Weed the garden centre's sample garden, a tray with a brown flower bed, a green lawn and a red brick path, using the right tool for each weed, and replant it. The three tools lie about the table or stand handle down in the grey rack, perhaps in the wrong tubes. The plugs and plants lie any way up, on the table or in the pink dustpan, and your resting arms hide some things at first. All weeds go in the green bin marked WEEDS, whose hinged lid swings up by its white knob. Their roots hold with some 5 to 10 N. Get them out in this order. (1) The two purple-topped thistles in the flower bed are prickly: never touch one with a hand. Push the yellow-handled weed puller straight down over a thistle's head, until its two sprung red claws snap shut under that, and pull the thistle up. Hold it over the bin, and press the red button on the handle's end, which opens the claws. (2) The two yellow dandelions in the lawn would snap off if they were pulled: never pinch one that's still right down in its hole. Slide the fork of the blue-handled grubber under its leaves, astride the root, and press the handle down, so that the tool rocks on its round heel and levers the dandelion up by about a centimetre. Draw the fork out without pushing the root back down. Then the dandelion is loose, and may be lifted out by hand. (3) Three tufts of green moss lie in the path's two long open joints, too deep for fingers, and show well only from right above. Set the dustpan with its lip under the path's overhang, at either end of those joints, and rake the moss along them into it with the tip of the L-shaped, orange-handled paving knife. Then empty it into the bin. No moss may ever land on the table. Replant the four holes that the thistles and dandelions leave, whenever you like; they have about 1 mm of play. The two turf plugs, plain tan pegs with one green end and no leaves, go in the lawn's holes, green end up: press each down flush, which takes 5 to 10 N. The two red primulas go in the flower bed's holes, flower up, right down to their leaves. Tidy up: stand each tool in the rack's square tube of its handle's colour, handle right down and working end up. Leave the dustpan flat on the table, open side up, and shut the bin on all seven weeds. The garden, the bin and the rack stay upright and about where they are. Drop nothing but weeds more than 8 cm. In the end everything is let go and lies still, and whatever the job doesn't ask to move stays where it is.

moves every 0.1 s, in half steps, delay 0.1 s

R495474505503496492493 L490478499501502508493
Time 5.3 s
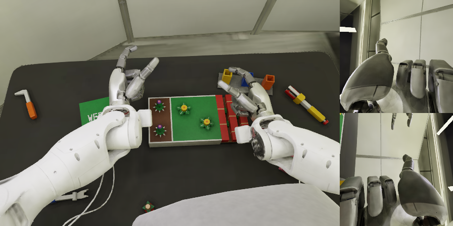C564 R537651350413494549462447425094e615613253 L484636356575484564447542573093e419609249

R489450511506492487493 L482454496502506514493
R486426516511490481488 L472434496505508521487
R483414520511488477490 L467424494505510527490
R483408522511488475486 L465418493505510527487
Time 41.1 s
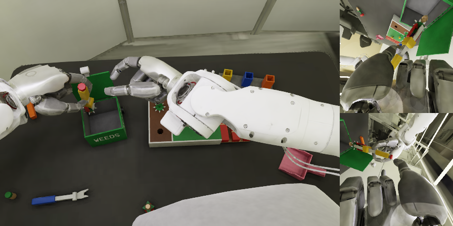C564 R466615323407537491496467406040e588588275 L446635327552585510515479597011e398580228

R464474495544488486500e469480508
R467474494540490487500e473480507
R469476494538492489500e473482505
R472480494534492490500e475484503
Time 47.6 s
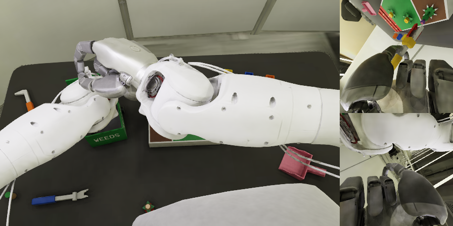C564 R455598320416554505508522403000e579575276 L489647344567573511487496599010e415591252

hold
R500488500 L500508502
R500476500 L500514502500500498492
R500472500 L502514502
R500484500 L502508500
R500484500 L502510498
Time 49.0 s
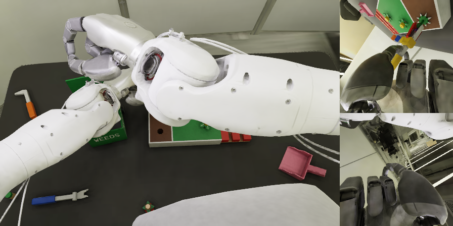C564 R455585320416553505508522403000e579566274 L490655345569572512487497599010e417595253

R500476500e497470492 L500520500
R500478500 L502516498
R500494500 L502514498
L500516500
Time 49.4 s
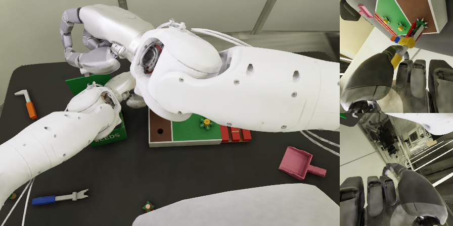C564 R455581320416554505508522403000e579562274 L490659345569572512487496599010e418596254

L502510498
hold
L500490500
L500478500
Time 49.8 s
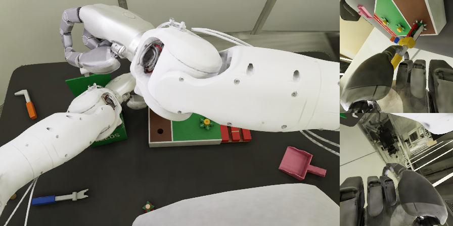C564 R455581320416554505508522403000e579562273 L490659345569572511487497599010e418596254

Re497484496 L500472500
Re497482496 L500470500
L498472500
L500472500
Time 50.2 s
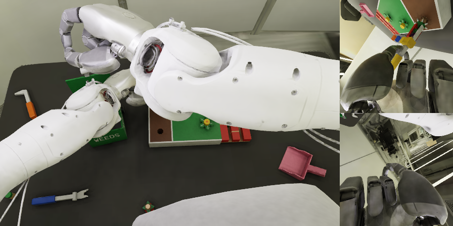C564 R455581320416554505508521403000e578560273 L490653345569572512487496599010e417594253

L500482500
L500482500
L500476500
L500472502
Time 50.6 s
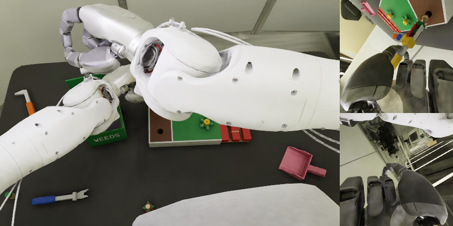C564 R455581320416554505508522403000e578560273 L490649345569572512487496599010e416592252

Re497486496 L500472500
Re497484496 L500472500
L498474500
L498474500
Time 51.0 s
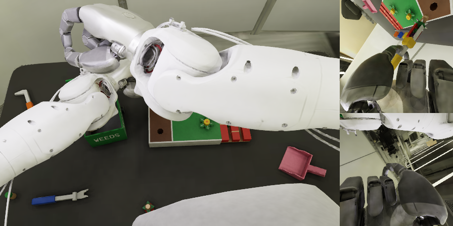C564 R455581320416554505508522403000e578558272 L490643345569572512487496599010e414589252

L500476500
L500478500
L500480500
L500480500
